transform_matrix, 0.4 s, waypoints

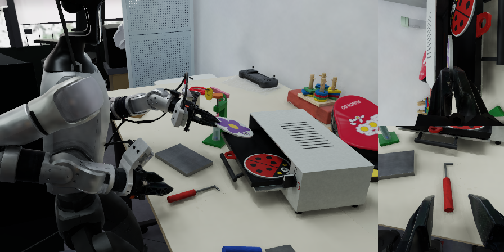R 149 -137 61, 90 19 -40, 21 -98 0, 41. L 337 9 122, 74 -61 -29, -32 6 -94, 4. Camera -17 -776 510, 30 85 -42, 94 -33 0
right matrix: 0.394 0.207 0.895 0.149 0.085 -0.978 0.189 -0.137 0.915 0.001 -0.403 0.061; gripper: 0.041
left matrix: -0.592 -0.322 0.739 0.337 -0.791 0.057 -0.609 0.009 0.154 -0.945 -0.289 0.122; gripper: 0.004

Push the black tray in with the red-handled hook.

right matrix: 0.418 0.206 0.885 0.145 0.085 -0.978 0.188 -0.138 0.905 -0.004 -0.426 0.057; gripper: 0.040
left matrix: -0.609 -0.357 0.708 0.367 -0.773 0.063 -0.632 -0.001 0.181 -0.932 -0.315 0.120; gripper: 0.000
